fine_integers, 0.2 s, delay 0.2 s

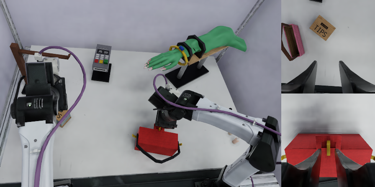R 248 -68 117, 41 -9 -91, -22 -98 -1, 25. L 271 332 253, 70 5 -71, 8 -100 1, 40. Camera -118 200 859, 56 -21 -80, -11 -98 18
24795,-6801,11714,30101,-3393,6603,2466,27134,33221,25257,-28833,-1291,-11916,3978

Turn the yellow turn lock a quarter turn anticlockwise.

24790,-6802,10733,30123,-2977,6609,2506,27133,33223,25238,-28835,-1288,-11908,4036
